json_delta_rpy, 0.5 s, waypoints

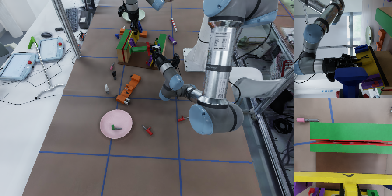R 508 -42 227, -5 0 -100, -17 -98 1, 21. L 385 210 287, 46 -89 3, 4 -1 -100, 26. Camera 377 1112 1026, 3 -58 -82, -100 -4 0

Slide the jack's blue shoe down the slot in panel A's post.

{"right": {"position": {"x": -5.2, "y": 3.0, "z": 9.8}, "rotation": {"roll": -1.0, "pitch": 0.9, "yaw": -4.3}, "grip": 0.00}, "left": {"position": {"x": 1.2, "y": -41.6, "z": 7.0}, "rotation": {"roll": 0.1, "pitch": 0.8, "yaw": 7.5}, "grip": 0.00}}
